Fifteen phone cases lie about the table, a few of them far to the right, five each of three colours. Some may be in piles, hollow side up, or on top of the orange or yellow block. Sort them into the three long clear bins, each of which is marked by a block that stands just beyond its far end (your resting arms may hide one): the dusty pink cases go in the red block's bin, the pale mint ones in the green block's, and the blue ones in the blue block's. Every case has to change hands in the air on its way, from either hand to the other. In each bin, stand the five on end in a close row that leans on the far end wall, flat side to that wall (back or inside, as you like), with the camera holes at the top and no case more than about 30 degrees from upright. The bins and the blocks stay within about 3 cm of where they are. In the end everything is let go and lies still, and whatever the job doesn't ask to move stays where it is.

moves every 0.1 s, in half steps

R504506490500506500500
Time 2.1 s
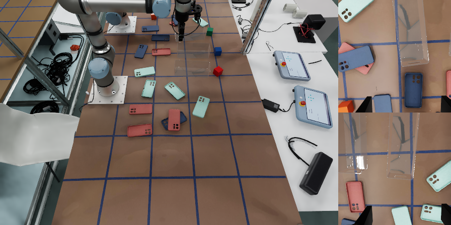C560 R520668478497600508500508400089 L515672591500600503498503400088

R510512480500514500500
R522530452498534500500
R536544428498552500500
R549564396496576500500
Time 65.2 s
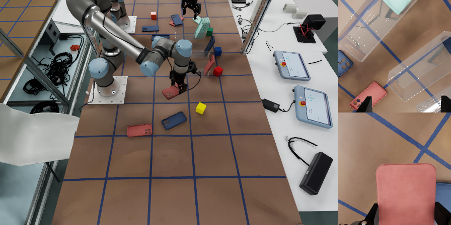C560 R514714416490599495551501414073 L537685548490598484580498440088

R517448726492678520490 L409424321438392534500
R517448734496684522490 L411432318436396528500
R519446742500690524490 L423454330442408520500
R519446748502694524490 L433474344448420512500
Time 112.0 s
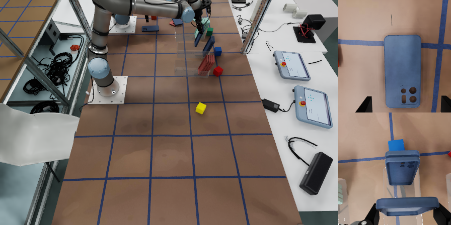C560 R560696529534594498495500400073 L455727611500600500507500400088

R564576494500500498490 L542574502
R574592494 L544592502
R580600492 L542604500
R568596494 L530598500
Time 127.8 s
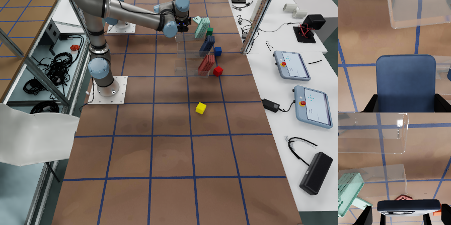C560 R521691538499581558400500499089 L521697550501594466600500501073

R498510508500500500462
R500504504
R500502502500500500475 L498502498500500500515
R500502502500500500477 L498502498500500500515
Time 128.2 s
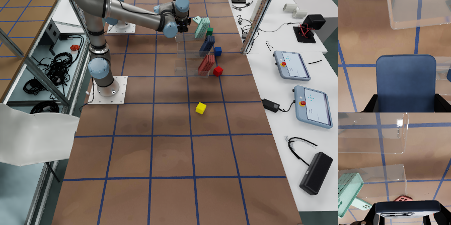C560 R521692538499581558400500499074 L521697550501594466600499502073

R504504486500500500477 L498486502498500500515
R506504472500500500477 L498472506498500500515
R524508442488484498490 L496442538502504500514
R538510414478466498490 L498416568504508500500
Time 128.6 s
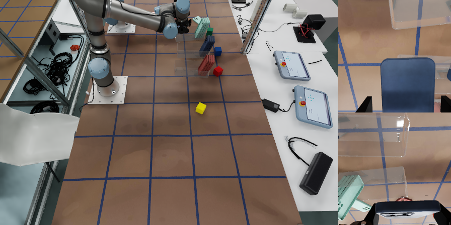C560 R522693535498582557400500497074 L520695552500594466600500501088

R558508424458436490490 L497450616510520500500
R572508442442410486490 L493492658516530500500
R578506466432390474490 L491540686522538498500
R582504486428376466490 L489574704524544496500
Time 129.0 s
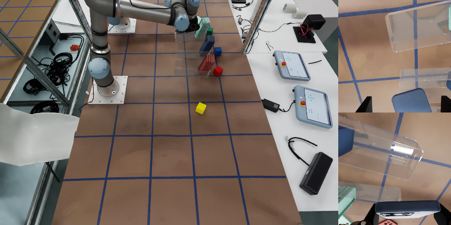C560 R530694527489593536406502465074 L520692568498596472600500491088

R586502498430370454490 L487596712526546496500
R590502506432368446490 L485606716526548494500
R592500509440370436490 L487610718526548494500
R592498513448370430490 L487612718526550492500
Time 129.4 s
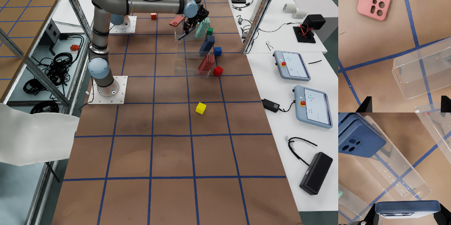C560 R541695527499600504439503421074 L519704594495598483596499472088

R586496514462382432490 L487614716526550492500
R576498514472394436490 L487614714524548490500
R558496512480418448490 L489604694522544490500
R542494508488438460490 L489592674520540490500
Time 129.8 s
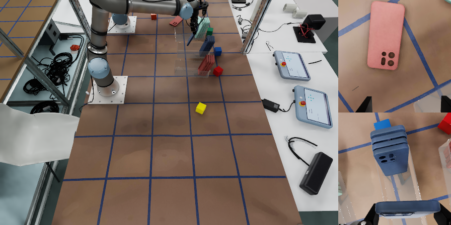C560 R550696528523597496477502403074 L518716617497600492589499455088

R526494506492462474490 L491572634516530492500
R514494504496478484490 L493554602512524494500
R506494502498488492490 L494534566508514496500
R502496502500494496490 L498520540504508498500
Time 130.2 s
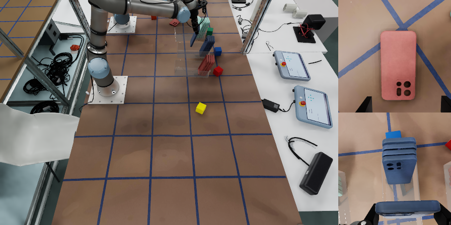C560 R553696529534594498493500400074 L517725633500600499583500444088

R500496502 L498512520
R500496502 L500506510
R500496500 L500504504
R500496500
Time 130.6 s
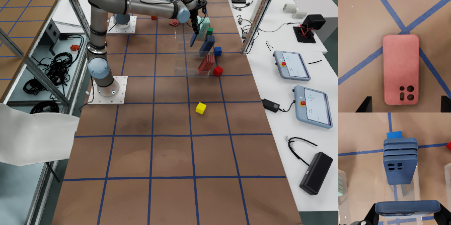C560 R553695529534594498494501400074 L516726635500600500582500443088

R500496500
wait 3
R510508500 L504512506
R520520500 L506522512
R546548498 L514550526
R572576496498498498490 L522574538
R584592496 L524592540
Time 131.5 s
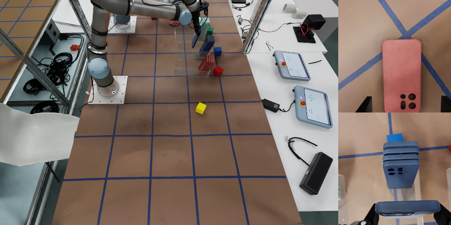C560 R557700529535594498494500400074 L518731637500600500582500443088

R588602496 L522602538
R576598496 L516598528
R564592496 L510588518
R546574498 L506570510
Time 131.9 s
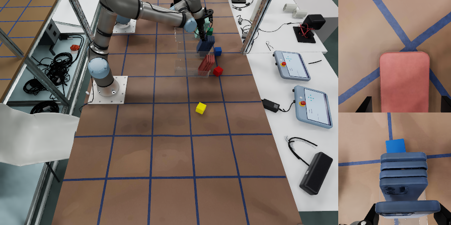C560 R567711528535593498495500400074 L520743641500600500582500443088

R532558498 L502552506
R520538500 L502532502500500500462
R510524500 L500518502500500500462
R506514500500500500515 L500510500500500500462
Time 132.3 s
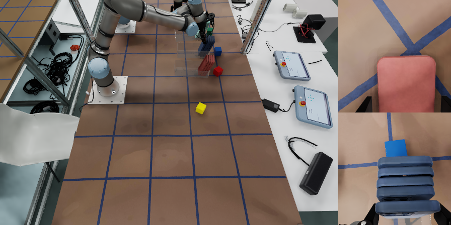C560 R570716528535593498495500400074 L520748642500600500582500443082

R504508500500500500515 L500504500
R494494500500500500515 L500490500500500500474
R486480500500500500515 L500476500500500500478
R462444500500502502513 L500438500500500500478
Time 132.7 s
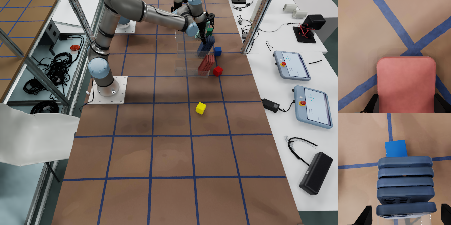C560 R570716528536593498495500400089 L520748641500600500582500443072

R440408498500504504500 L502402500500500500478
R410384488504530520500 L502360482500496502490
R390370477506554536500 L502332462498494502490
R380376463514582552500 L502338414494486504490
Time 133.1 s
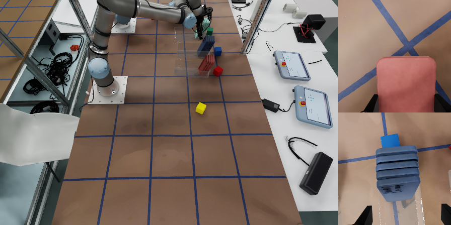C560 R560703527529596496485501401089 L520733640499600499583501444072

R376382455520600562500 L499354372490478506490
R376392449530614568500 L499384332486472506490
R378400447538620570500 L499408306484468508490
R378404449550624566500 L499426292482464508490
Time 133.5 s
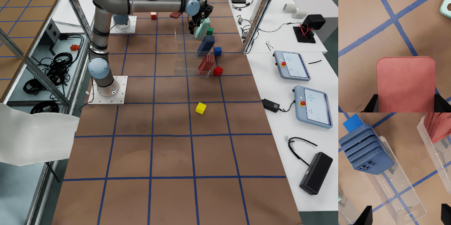C560 R545690521501600502443502418089 L521719622497600494588500453072

R380408453558626560500 L499436284482464508490
R384416459566626552500 L499440280480462508490
R386424463570626544500 L499442278480462508490
R400444475568614532500 L499442278480462506490
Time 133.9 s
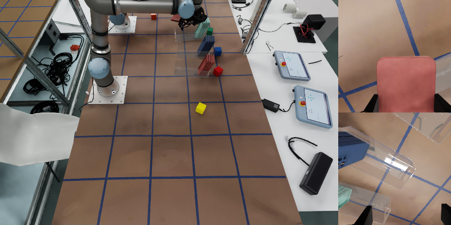C560 R531680516488594531409502458089 L521712596495599486594500467072

R412460486564602524500 L497444278480462506490
R434486500548576514500 L497446276480462506490
R454504510534554508500 L497448276480462504490
R472510510520532504500 L497448280480464504490
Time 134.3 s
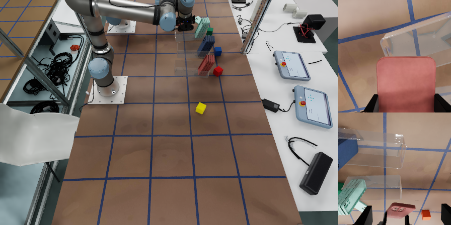C560 R523677515497584554400501493089 L521705570496597477598500482072

R484510508512518502500 L499448286480464502490
R492508506506508502500 L499454308482468502490
R496506502 L499458330482472502490
R498504502 L499468370486478500490
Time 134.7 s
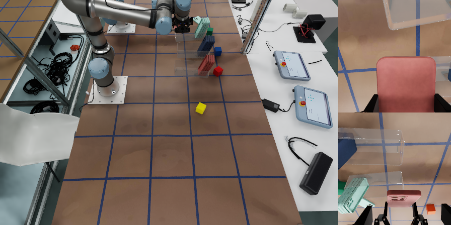C560 R521678516499582557400500498089 L521700546499595469600500496072

L499474402490484500490
L500482436494490500490
L500488462496494500490
L500492478
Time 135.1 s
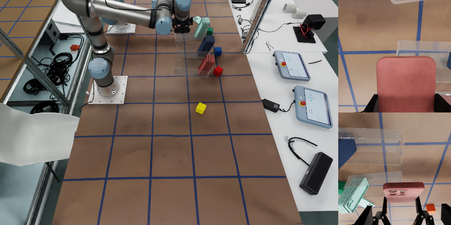C560 R521678516499582557400500498089 L521698538500594467600500501072

L500494488
L500496494
L500496496
L500498498
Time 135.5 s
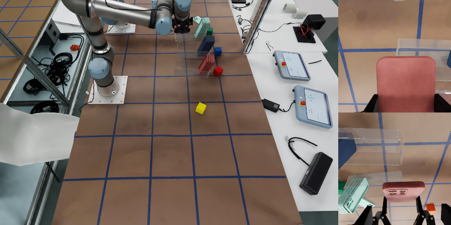C560 R521678516499582557400500498089 L521698536500594466600500501072

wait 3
R500508506
R500518512
R498542528
R498564542
R498574550
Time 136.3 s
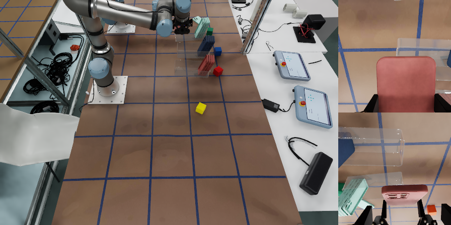C560 R521681518499582557400500498089 L521698536500594466600500501072

R498576552
R498562542
R498550534
R498532522500502500462
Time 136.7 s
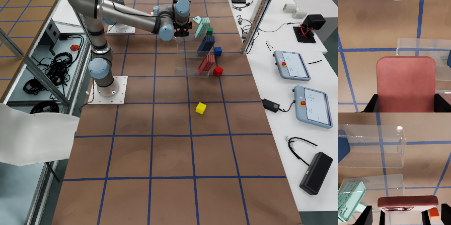C560 R521689524499582557400500498089 L521697536500594466600500501072

R498518512500502500462
R498510506500502500462
R498504502
R500502502500500500476 L500498500500500500516
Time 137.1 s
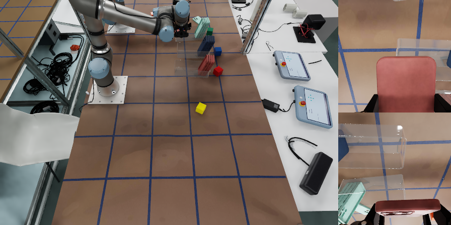C560 R521692525499582557400500499073 L521698536500594466600500502072

R500502502500500500478 L500498498500500500516
R502502490500500500478 L500484502500500500516
R506502478500500500478 L500472508500500500516
R516506442496492500490 L504442532500508500513
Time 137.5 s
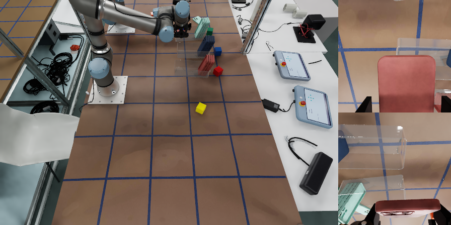C560 R521692524499582557400500499073 L521696537500594466600500501088

R524508410490484500490 L510416556502518500500
R537510388472458496490 L533438598506548500500
R549510376456434492490 L553468632510578498500
R555510380444412484490 L569510656514602496500
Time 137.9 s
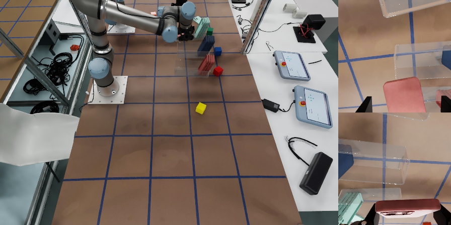C560 R524693514494586551401500489073 L523688544497595468599500490088

R559508386436396476490 L581544672516618496500
R561506394434388468490 L587562678516628494500
R563504400434384460490 L589572682514632492500
R567504402438384452490 L591578681514634490500
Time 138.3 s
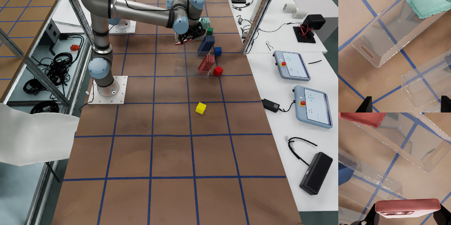C560 R532695499489598519418502443073 L534694567485597480578499438088

R569502406442382446490 L593580681512634488500
R570502410452386440490 L593582681510634486500
R566500412458388436490 L593582681508634486500
R558498424468400440490 L595582681506634484500
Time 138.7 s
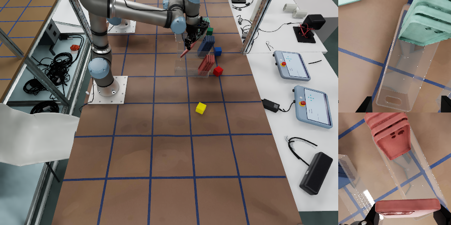C560 R540696489507600499450502414073 L544703586484598492540499408088

R552496432476412444490 L595582681504634484500
R538496446484434456490 L595582681502634482500
R528496460490450466490 L597582681498634482500
R518496474494468478490 L593582679496632484500
